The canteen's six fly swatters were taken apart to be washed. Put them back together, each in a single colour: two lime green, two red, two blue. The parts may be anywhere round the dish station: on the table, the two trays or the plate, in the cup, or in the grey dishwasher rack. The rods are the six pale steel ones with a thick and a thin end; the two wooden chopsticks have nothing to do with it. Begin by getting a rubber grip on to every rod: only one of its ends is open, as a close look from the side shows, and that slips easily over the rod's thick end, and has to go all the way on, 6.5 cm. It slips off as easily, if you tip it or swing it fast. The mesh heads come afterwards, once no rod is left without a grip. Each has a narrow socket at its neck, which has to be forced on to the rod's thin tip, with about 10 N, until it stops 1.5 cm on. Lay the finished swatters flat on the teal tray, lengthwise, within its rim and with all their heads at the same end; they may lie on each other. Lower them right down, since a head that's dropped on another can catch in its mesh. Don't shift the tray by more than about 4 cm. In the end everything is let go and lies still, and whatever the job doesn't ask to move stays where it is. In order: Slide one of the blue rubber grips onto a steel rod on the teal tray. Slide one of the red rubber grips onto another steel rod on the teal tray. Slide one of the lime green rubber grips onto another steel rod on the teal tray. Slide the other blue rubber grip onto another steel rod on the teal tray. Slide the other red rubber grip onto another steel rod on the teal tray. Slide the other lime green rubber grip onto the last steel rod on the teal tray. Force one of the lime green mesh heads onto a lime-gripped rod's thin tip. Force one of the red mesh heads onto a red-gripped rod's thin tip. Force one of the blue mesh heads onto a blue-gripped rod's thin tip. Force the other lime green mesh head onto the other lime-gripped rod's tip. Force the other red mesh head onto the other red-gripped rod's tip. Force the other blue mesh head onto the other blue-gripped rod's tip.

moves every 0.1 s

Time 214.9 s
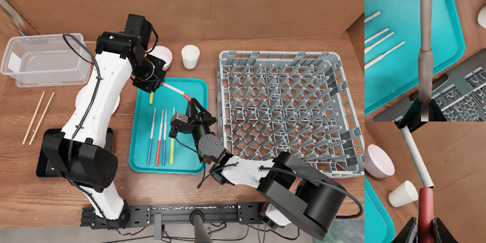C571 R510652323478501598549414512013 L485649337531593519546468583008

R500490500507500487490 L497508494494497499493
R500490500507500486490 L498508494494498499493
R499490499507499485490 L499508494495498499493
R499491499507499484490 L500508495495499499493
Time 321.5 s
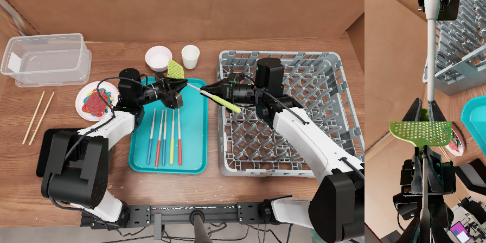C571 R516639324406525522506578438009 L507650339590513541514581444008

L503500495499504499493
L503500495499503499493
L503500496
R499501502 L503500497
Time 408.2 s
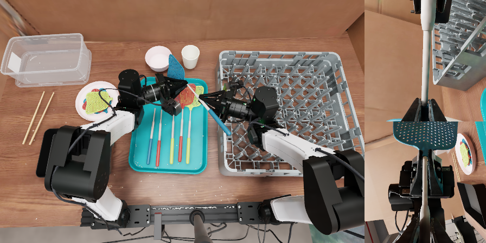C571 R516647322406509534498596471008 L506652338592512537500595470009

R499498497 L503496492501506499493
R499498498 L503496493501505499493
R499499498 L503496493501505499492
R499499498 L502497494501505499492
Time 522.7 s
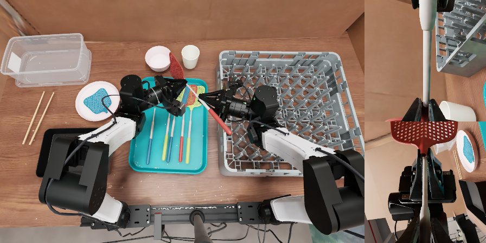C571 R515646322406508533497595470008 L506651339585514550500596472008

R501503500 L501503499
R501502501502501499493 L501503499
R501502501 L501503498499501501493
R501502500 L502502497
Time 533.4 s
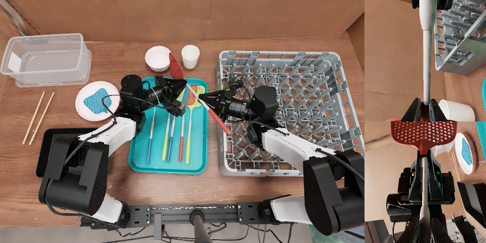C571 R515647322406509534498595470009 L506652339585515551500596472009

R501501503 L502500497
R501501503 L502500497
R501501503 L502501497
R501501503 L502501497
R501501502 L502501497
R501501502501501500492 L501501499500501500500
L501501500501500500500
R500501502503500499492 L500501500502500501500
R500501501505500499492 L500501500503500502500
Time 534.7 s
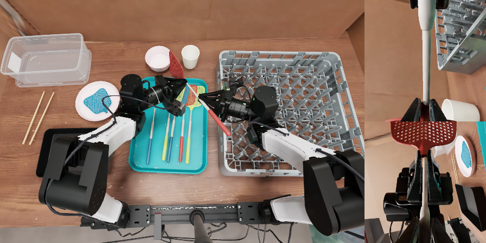C571 R515647322407509535500597476009 L506651339585515551498597476009

R500501501507500498492 L500503499503500503500
R500501501507500498492 L500504499503500503500
R500501501507499498492 L500504499503500503500
R500501501507499498492 L500505499503500503500
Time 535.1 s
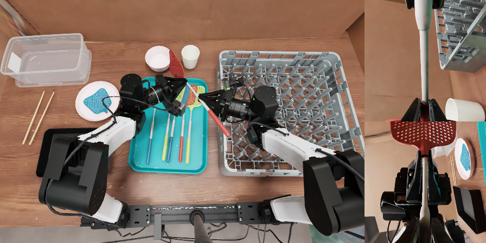C571 R515647322407509535502598481009 L506651339585514551495598480009

R500501501507499498492 L500505499502500502500
R500501501506499498492 L499505499501499502500
R500501500504499499492 L498506501
R500501500503499500492 L498506501
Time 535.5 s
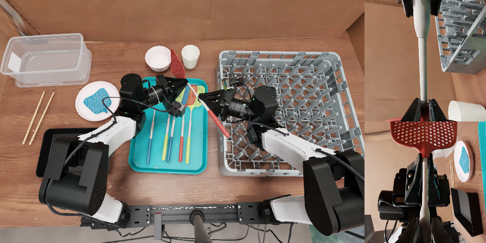C571 R515647323407509536504599485009 L506650339586514549494598483009

R500501500499499501492 L497506501498497501500
R500501500496499502492 L497507501495497499500
R500501499493500503492 L497506501494497498500
R500501499490500505492 L497506501492496497500
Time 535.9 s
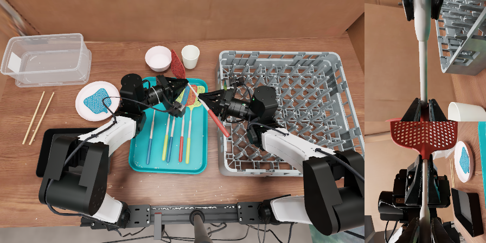C571 R515647323407509536503599484009 L507650338586514549495598482009

R500501499489500505492 L497506501491496497500
R500502499488499505492 L497506501491496497500
R500502498491499503492 L497506501493496497500
R500502498493499503492 L496506502494496498500
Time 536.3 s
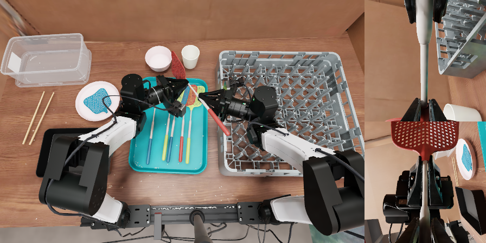C571 R515647323407509536500597477009 L507651338586514548497597476009

R500502498495499502492 L496505502496497499500
R500502498495499502492 L496505503497497499500
R500502498496499501492 L496505503497497500500
R500502498497499501492 L496505503498497500500
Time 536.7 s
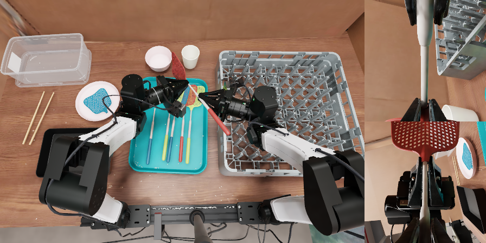C571 R515647323407509536499597474009 L507651338586514548498597475009

R500502498 L496504503498497500500
R499502498 L496504503499497500500
R499502498 L496503504499497500500
R500502498 L496503504499497501500
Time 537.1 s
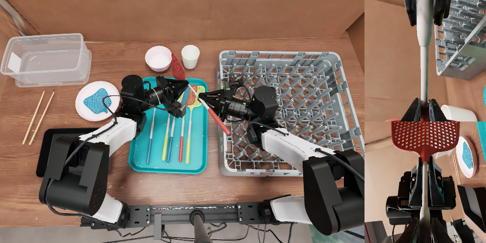C571 R515647323407509536498596473009 L507651337586514548499596474009

R500502499 L496503504
R500502499 L496502504
R500502499 L497502504
L497501504
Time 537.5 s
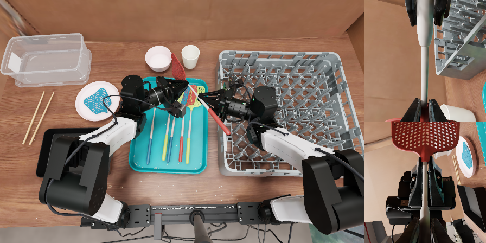C571 R515647323407509536498596473009 L507651337586515548499596473009

L497501504
L497500504
L497500503
L498500503
L498500502
L499500502
L499499502
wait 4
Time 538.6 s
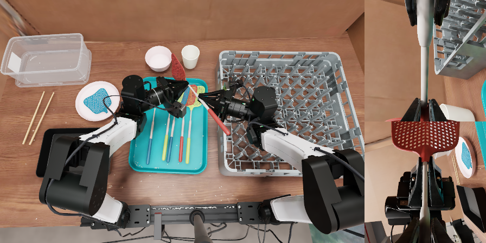C571 R515648323407509536499596473009 L507652337586515549499596473009

R499500499 L500499501500500500490
R499500500 L500500500
R499500500
R499500500
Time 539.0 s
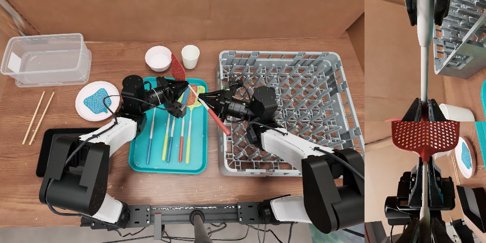C571 R515648323407509536499596473009 L507652338586515549498596473009

R495502509 L505496490
R491504517 L510494480
R489504522 L512491474
R488500528 L518484467502504498493
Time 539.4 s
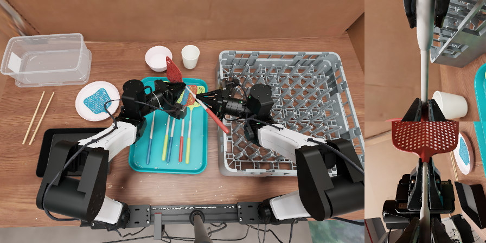C571 R513650324405509530500596472009 L504654338579519559498596471008

R489499531501505499492 L526480460502509497493
R490500535501508499492 L534479454502514496493
R494500533501511499492 L538479454501519494493
R498500532501513498492 L541480455501524493493
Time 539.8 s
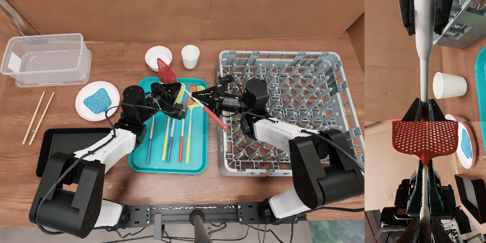C571 R510650325403507523500596472009 L500654338569522569499596471008

R500500532501514498492 L544481454501527493493
R500500532501515498492 L544480454501528493493
R504498523500515498492 L539483464501528493493
R508497517500515498492 L536484471502528492493
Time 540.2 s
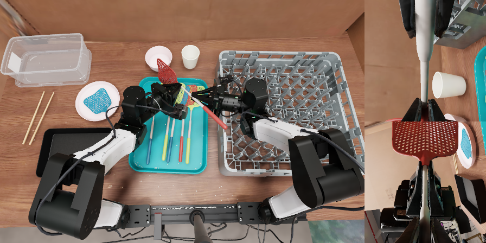C571 R510650325403507523500596472009 L501654337569522569499596471008

R510495513500515498492 L533485477502528492493
R511495510500514498492 L531487482502527493493
R509495510501512499492 L528487482502524494493
R508495507501510499492 L523488485502521494493
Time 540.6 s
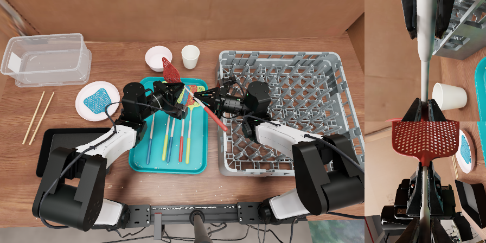C571 R512650325405508529500596472009 L503654337576520562498596471008

R508495505500509499492 L518489488502518495493
R508494503500508499492 L516489491502517495493
R507493502501507499492 L513490493503515496493
R506493500500506499492 L510491496503513496493
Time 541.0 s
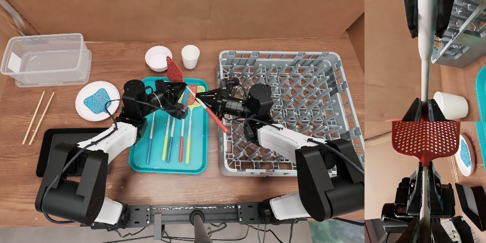C571 R513650324406509533499596472009 L505654337580519557498596470008

R506494499500504500492 L509493497502511497493
R505493498501503500492 L506492499503510497493
R504493499 L505491499503508497493
R502493499 L504491499503507498493
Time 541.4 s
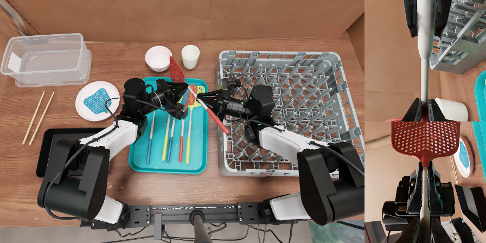C571 R514650324407509534499596472009 L507654337583518553498595470008

R502493500 L503491499503506498493
R502493500 L503491499503506498493
R502493500 L503492499502505498493
R501494500 L502492500502505498493
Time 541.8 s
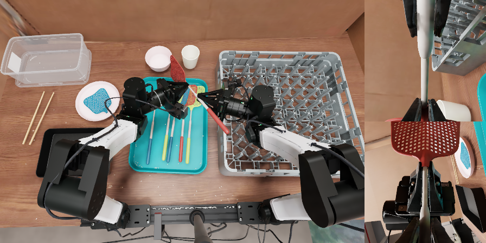C571 R515649324407509535499596473009 L507652337584517552498596472008

R500496500 L501495499501504498493
L501498499501503499493
hold
hold
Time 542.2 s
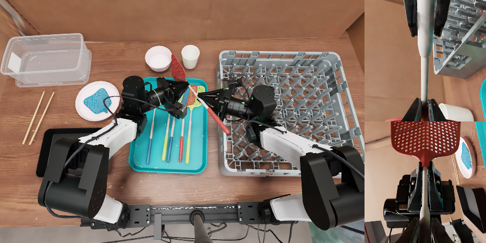C571 R515648324407509535499596473009 L507652337585516549498596472008

hold
hold
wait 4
L500500500500500500523
L500500500500500500523
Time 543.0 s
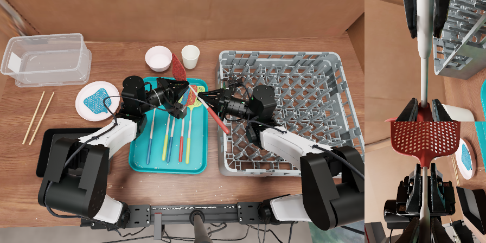C571 R515648324408509537499596473009 L507652337586516549498596473022

L500500500500500500515
R498499496
R498499495500497501492 L488498495
R498499495500497501492 L477497490
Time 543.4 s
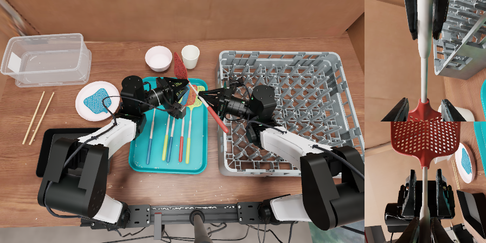C571 R515648325408509539499596473009 L505652337586515549498596473030

R492505495502498493492 L469496484
R486510494504499485492 L468496477498500501500
R482507497510501481492 L466502479494499505470
R480497504518501480492 L464509483490497508470
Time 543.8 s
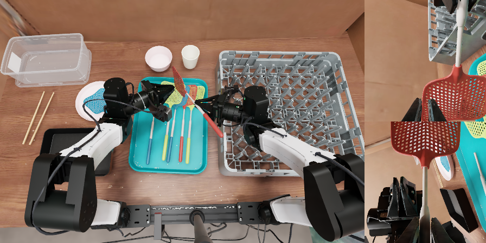C571 R512656321410526536513593465009 L493653333583522551497594465004

R485490510519501484492 L471508488494497508492
R486493511518502483492 L471505493496497509500
R485497510517502481492 L467505495494496511500
R486495509515502484492 L472499499498496510500
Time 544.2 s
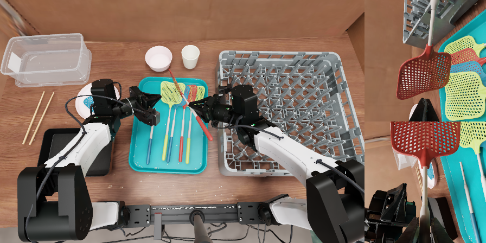C571 R508659320417540539530591472009 L482660330578538550491586450000

R486494510516502484492 L471496502500496511500
R485495510515502482492 L467501501496495512500
R486494509514502485492 L470501501497495511500
R485494511515502483492 L467503503496494512500
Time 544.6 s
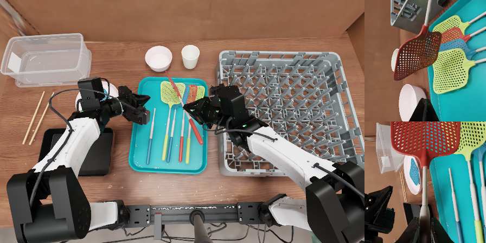C571 R504662320425550542546586478009 L472661330572549550486580442000

R485499511514503480492 L465509501491493512500
R487496511512502485492 L472507502493494510500
R487500512512502483492 L471512503492493509500
R486508511511503479492 L468516500487491509500
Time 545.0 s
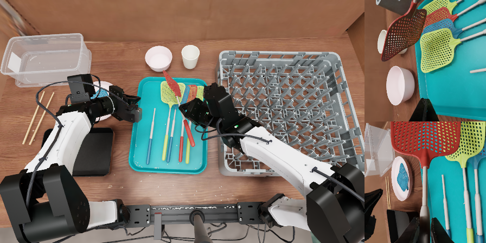C571 R500663320435559547560579484009 L463664330564560548484572432000

R480512508511503476492 L460519499484489510500
R480513509512504475492 L458519500483488511500
R483512511512505474492 L456519500483488512500
R484512512513505474492 L456520499483488513500
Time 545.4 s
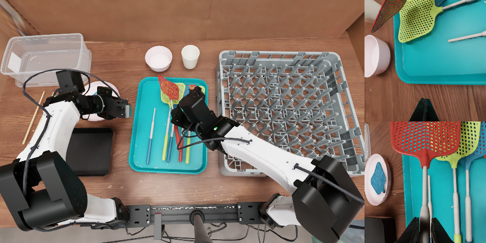C571 R493668318451571551578562489009 L450669330552574543488556418000

R484511513513505474492 L454521498483489514500
R484511512512505475492 L454521497484489515500
R489506512510504481492 L465516497488493512500
R489505511510504482492 L466516496488493512500
